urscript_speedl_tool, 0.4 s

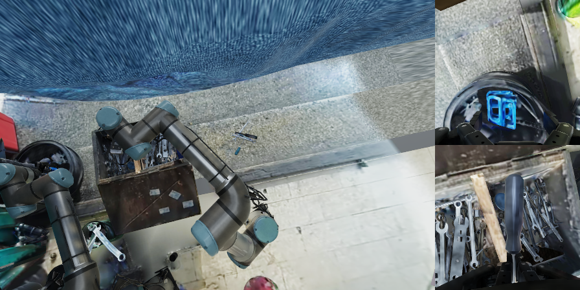R -407 993 264, -19 98 1, -98 -19 5, 6. L -801 1079 101, -20 98 2, -12 0 -99, 87. Camera 1347, -1 97 24, 100 1 0

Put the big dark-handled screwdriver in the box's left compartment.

speedl(in_tool([0.026, 0.042, 0.151, -0.01, 0.00, 0.01]), a=5) # right
rq_move(255) # right
speedl(in_tool([0.000, 0.000, 0.000, 0.00, 0.00, 0.00]), a=5) # left
rq_move(0) # left
